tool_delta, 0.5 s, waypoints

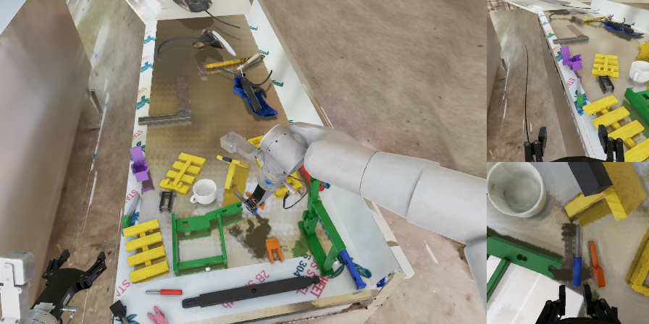R 33 652 461, -19 96 20, 72 0 70, 23. L -334 603 290, 5 30 95, 100 0 -6, 70. Camera 694, 0 73 68, 100 0 0

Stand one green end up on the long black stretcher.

R428408459520506438513
